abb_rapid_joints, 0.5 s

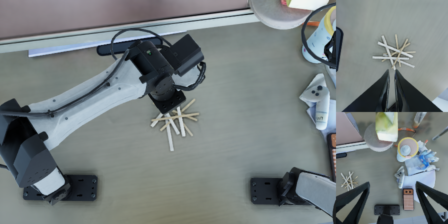R joints -13 77 98 -84 -7 -12, 275 -354 307, 47 1 -88, 1 -100 -1, 98. L joints -52 105 89 -68 1 4, 225 19 128, 6 -10 -99, -83 -56 0, 14. Camera 1 -1 856, 25 2 -97, 2 -100 -2
T_ROB_R: MoveAbsJ [-13.3,76.9,97.9,-83.8,-6.9,-11.8], vmax, fine, tool0;
T_ROB_R: g_MoveTo 98.2;
T_ROB_L: MoveAbsJ [-51.9,104.6,89.3,-67.8,0.7,4.0], vmax, fine, tool0;
T_ROB_L: g_MoveTo 13.8;

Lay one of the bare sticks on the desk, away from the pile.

T_ROB_L: MoveAbsJ [-58.4,120.5,103.6,-68.5,0.3,9.2], vmax, fine, tool0;
T_ROB_L: g_MoveTo 12.9;
